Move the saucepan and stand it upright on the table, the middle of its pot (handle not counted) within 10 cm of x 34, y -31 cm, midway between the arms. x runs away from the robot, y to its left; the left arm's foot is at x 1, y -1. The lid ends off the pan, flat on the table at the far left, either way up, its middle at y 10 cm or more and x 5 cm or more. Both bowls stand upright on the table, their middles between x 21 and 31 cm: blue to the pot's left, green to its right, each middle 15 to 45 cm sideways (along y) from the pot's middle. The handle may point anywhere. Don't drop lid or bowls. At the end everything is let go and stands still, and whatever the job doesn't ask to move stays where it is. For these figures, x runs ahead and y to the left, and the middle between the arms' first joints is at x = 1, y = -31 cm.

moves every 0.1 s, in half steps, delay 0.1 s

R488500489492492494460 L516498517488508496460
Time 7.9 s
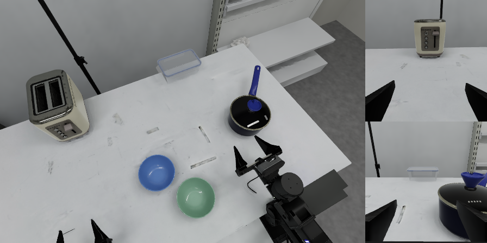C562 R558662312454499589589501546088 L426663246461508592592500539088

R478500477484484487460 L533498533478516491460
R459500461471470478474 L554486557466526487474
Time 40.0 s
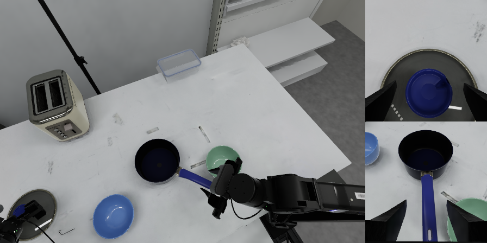C562 R521654278436569534548502588059 L372676256461575553580499560084

R501490507504502505500 L553442433492500494500
R500490509504504505500 L552460434492500494500
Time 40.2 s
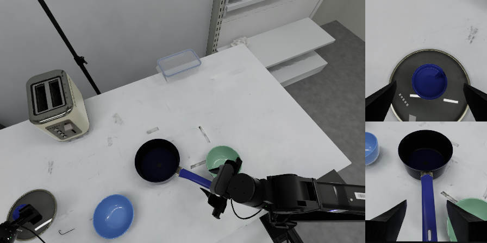C562 R521654278436569534548502588059 L376667251460574554579499561084

R501490507 L546480445491502491500
R501492507 L531504466491502491500
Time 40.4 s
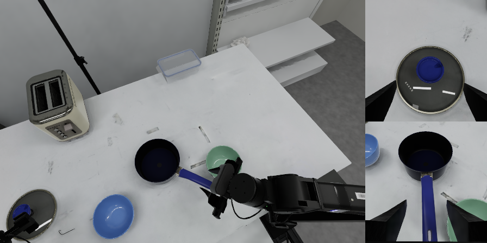C562 R521654278436569534548502588059 L379663246460574553580500561084

R501494507 L521516481493502492500
R501492507 L512518490494500495500
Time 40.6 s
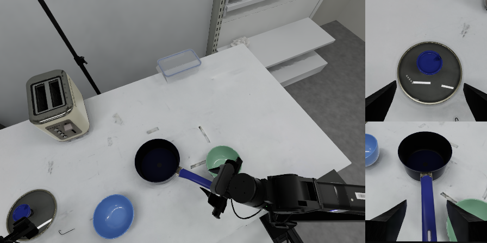C562 R521654278436569534548502588059 L380662245461575553580499560084

R501492507 L509516491494500495500
R501492507 L509518491494500495500
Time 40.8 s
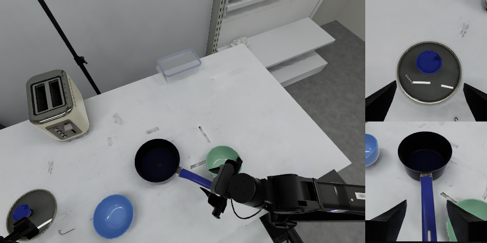C562 R521654278436569534548502588059 L381662245461575553580499560084

R501492507 L509518491494500495500
R502492505 L507518490494500495500
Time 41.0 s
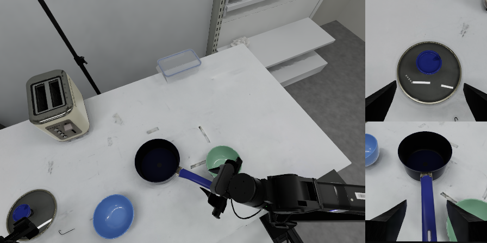C562 R521654278436569535549501587059 L381662245461575553580499560084

R502494505 L507518490494500495500
R501496503 L509518491494500495500
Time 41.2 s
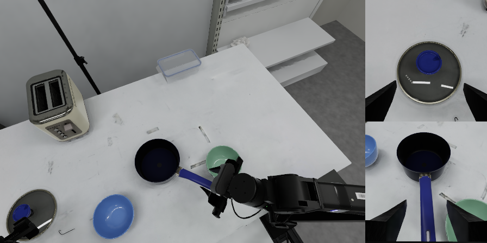C562 R521653279436568535549501587059 L381662245461575553580499560084

R499496502 L509518491494500495500
L507518490494500495500
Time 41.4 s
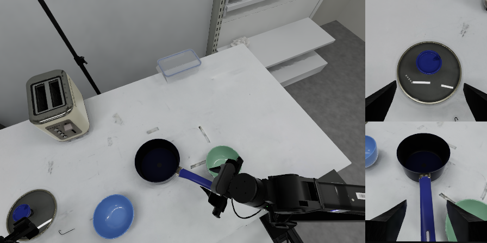C562 R521653279436568536549501587059 L380662245461575553580499560084

L507518490494500495500
L509518491494500495500
L509516491494500495500
L507516490494500495500
L509518491494500495500
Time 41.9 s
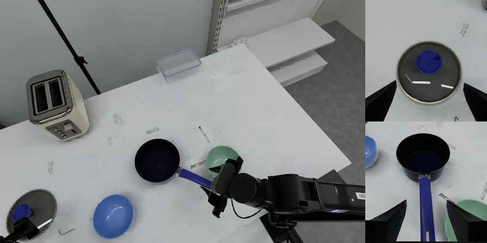C562 R521653279436568536549501587059 L381662245461575553580499560084

L509518491494500495500
L507516490494498495500
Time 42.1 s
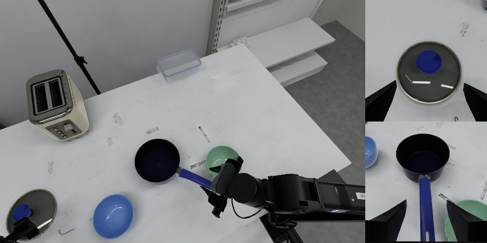C562 R521653279436568536549501587059 L381662245461575553580499560084

L507516490494498495500
L507518490494500495500
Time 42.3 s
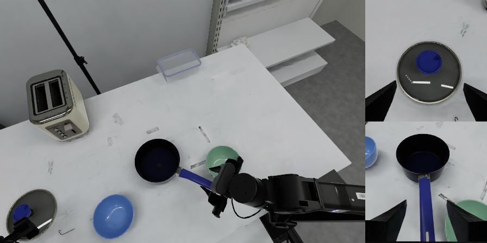C562 R521653279436568536549501587059 L381662245461575553580499560084

L509516491494500495500
L509516491494500495500
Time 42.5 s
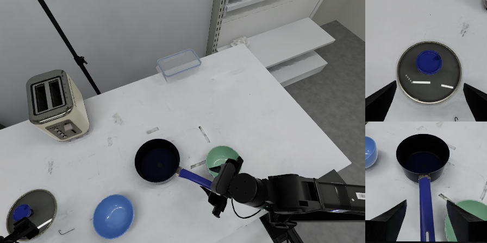C562 R521653279436568536549501587059 L381662245461575553580500560084

L509516491494500495500
L509516491494500495500
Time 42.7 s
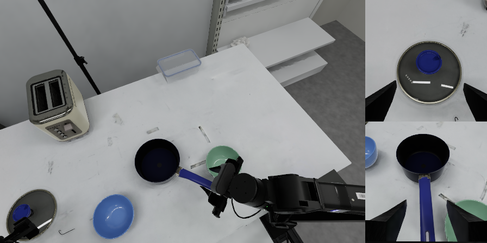C562 R521653279436568536549501587059 L381662245461575553580499560084

done
